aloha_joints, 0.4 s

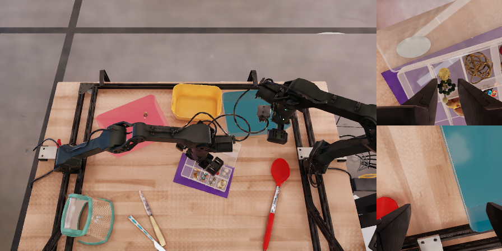R joints -34 75 58 -73 1 -22, 117 -296 141, 1 0 -100, 98 -22 1, 70. L joints 3 145 128 -74 0 -49, 19 -24 44, 1 0 -100, -63 -78 0, 18. Camera -294 14 1052, 41 0 -91, 0 -100 0
[0.046, 2.526, 2.226, -1.283, -0.004, -0.855, 0.22, -0.594, 1.311, 1.010, -1.272, 0.011, -0.385, 0.88]

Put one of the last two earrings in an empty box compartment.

[0.046, 2.525, 2.208, -1.262, -0.004, -0.850, 0.41, -0.594, 1.311, 1.011, -1.272, 0.011, -0.385, 0.88]
